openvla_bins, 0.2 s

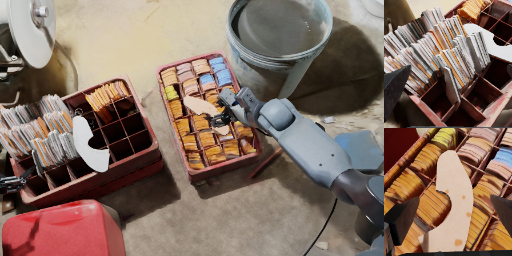R 68 -64 1257, -53 -12 84, 62 -73 29, 83. L -445 76 988, 30 -49 82, 92 36 -13, 101. Camera 1330, 0 -36 -93

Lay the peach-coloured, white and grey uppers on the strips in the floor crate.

done
